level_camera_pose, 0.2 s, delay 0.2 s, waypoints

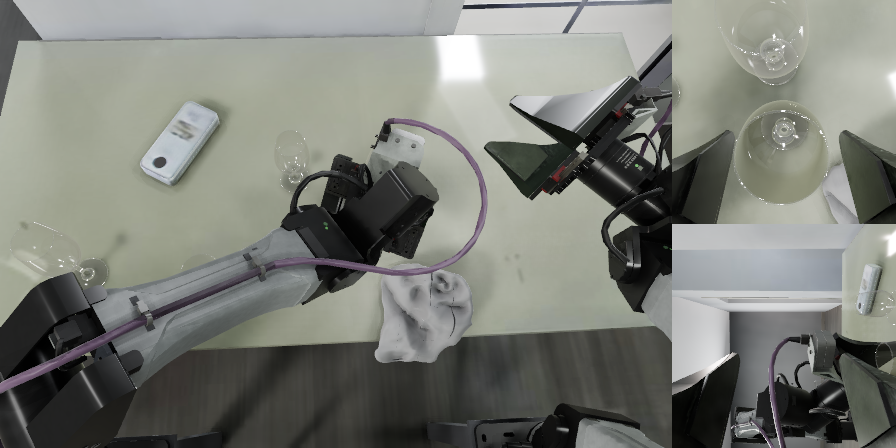R 206 450 300, -70 -1 71, 0 100 0, 83. L 69 637 274, 26 67 69, 93 1 -36, 87. Camera 718, 2 93 37, 100 -2 0
R552613325430499571500600500083 L517659318526567569593501464087

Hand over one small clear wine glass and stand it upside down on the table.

R552613325430499571500600500082 L518660320528567569592500461087
